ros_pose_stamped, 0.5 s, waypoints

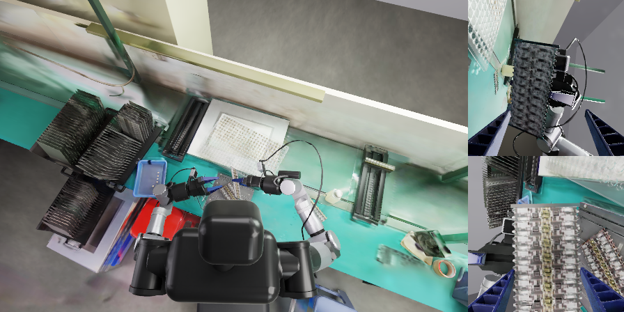R 356 -40 162, 28 85 -46, 1 -48 -88, 74. L 349 53 179, 30 -95 7, 21 13 97, 86. Camera 20 -39 1330, 38 1 -93, 1 -100 -1
right_pose: {position: {x: 0.3562, y: -0.0398, z: 0.1624}, orientation: {x: -0.851, y: 0.066, z: -0.122, w: 0.506}}
right_gripper: {position: 0.0742}
left_pose: {position: {x: 0.3490, y: 0.0526, z: 0.1794}, orientation: {x: 0.658, y: 0.183, z: 0.024, w: 0.730}}
left_gripper: {position: 0.0861}

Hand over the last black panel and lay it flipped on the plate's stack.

right_pose: {position: {x: 0.3237, y: -0.0354, z: 0.1113}, orientation: {x: -0.930, y: -0.121, z: -0.173, w: 0.301}}
right_gripper: {position: 0.0333}
left_pose: {position: {x: 0.3465, y: 0.1029, z: 0.1727}, orientation: {x: 0.659, y: 0.183, z: 0.024, w: 0.729}}
left_gripper: {position: 0.0868}
